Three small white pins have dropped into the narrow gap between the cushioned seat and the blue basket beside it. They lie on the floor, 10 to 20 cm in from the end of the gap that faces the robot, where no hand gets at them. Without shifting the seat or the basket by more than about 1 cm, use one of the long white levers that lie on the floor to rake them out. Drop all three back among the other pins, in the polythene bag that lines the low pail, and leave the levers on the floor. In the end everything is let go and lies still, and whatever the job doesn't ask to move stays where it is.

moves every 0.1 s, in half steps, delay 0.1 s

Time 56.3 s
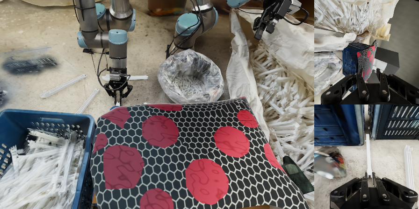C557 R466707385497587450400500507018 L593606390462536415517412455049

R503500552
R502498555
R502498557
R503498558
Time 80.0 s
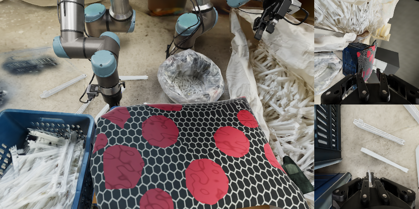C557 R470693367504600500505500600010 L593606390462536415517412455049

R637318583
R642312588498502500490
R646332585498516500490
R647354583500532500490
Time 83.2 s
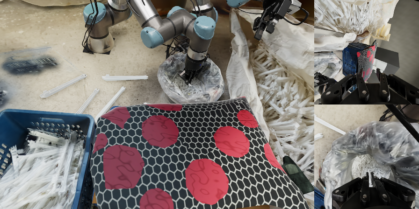C557 R548689404500600500585500552010 L593606390462536415517412455049

hold
R500498498500500500516
R500498500500500500516
R500498500500500500516
R498500500500500500516
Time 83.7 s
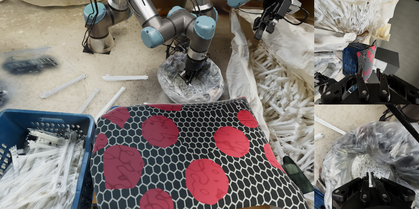C557 R548688404500600500585500552012 L593606390462536415517412455049

R498486500500500500514
R498472500
R500434500
R500400498
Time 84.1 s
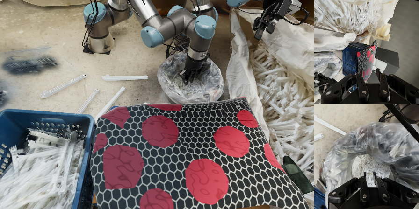C557 R548687405500600500585500552026 L593606390462536415517412455049

R500364498
R500340500
R500330500
R498328500
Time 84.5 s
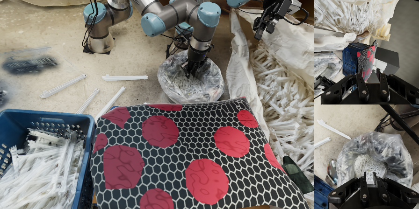C557 R548671404500600500585500552026 L593606390462536415517412455049

R498356500
R498384502
R498422502
R498452500
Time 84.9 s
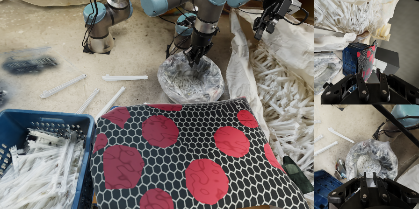C557 R548654404500600500585500552026 L593606390462536415517412455049

R498474500
R500486500
R500494500
hold
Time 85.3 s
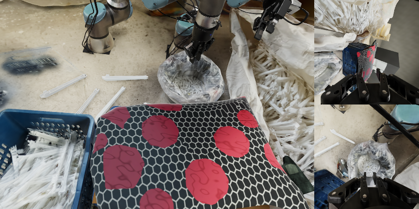C557 R548651404500600500585500552026 L593606390462536415517412455049

hold
hold
hold
hold
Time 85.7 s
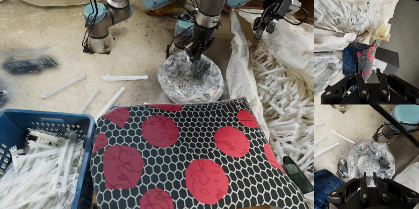C557 R548651404500600500585500552026 L593606390462536415517412455049

hold
hold
hold
hold
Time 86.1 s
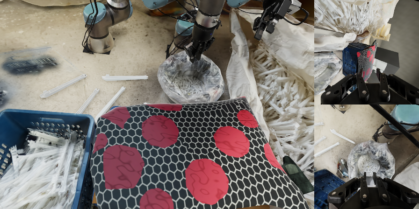C557 R548651404500600500585500552026 L593606390462536415517412455049

hold
hold
hold
hold
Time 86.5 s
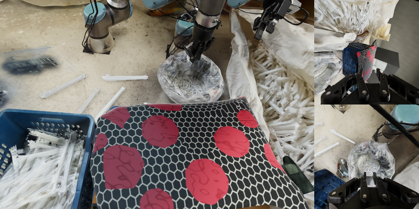C557 R548651404500600500585500552026 L593606390462536415517412455049

done
